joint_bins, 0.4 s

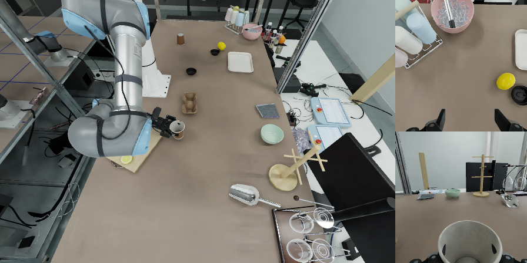R joints -19 -110 121 -133 20 169, 277 -485 83, 95 -11 -31, -11 -99 0, 78. L joints -89 -87 -102 -96 -134 -13, 506 774 270, 15 2 -99, 3 -100 -1, 87. Camera 413 -1070 914, -3 57 -82, 100 6 1

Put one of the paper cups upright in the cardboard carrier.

124 122 142 112 130 137 226 128 128 128 128 128 128 254
